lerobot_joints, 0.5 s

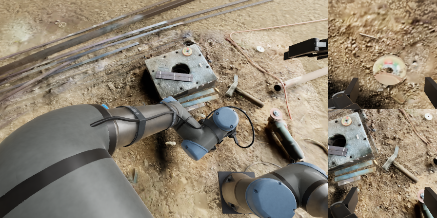R joints -72 -54 -113 -77 82 14, 375 -355 478, 46 1 -89, 3 -100 1, 88. L joints -139 -113 -119 -38 90 28, 232 -168 57, 0 0 -100, -98 -22 0, 87. Camera 76 25 813, 38 0 -92, 1 -100 0
{"right_j1.pos": -71.7, "right_j2.pos": -54.1, "right_j3.pos": -112.7, "right_j4.pos": -76.5, "right_j5.pos": 82.3, "right_j6.pos": 13.8, "right_grip.pos": 100, "left_j1.pos": -139.0, "left_j2.pos": -112.6, "left_j3.pos": -119.1, "left_j4.pos": -38.0, "left_j5.pos": 90.1, "left_j6.pos": 27.6, "left_grip.pos": 99}

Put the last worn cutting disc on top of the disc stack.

{"right_j1.pos": -71.7, "right_j2.pos": -54.1, "right_j3.pos": -112.7, "right_j4.pos": -76.5, "right_j5.pos": 82.3, "right_j6.pos": 13.8, "right_grip.pos": 100, "left_j1.pos": -137.3, "left_j2.pos": -116.9, "left_j3.pos": -118.7, "left_j4.pos": -36.5, "left_j5.pos": 87.3, "left_j6.pos": 29.3, "left_grip.pos": 100}
